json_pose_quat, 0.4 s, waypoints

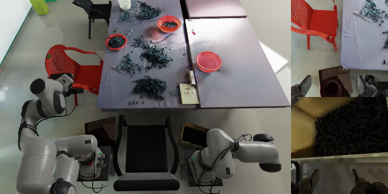R 149 -513 127, 53 43 -73, -20 -77 -60, 66. L 339 472 864, 44 1 -90, 8 -100 3, 89. Camera -169 -19 1756, 48 3 -88, 4 -100 -1
{"right": {"position": [0.149, -0.513, 0.127], "rotation": [0.281, -0.912, 0.184, -0.236], "gripper": 0.066}, "left": {"position": [0.339, 0.472, 0.864], "rotation": [0.007, 0.973, 0.042, 0.228], "gripper": 0.089}}

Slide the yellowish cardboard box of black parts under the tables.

{"right": {"position": [0.158, -0.507, 0.113], "rotation": [0.284, -0.912, 0.195, -0.222]}}
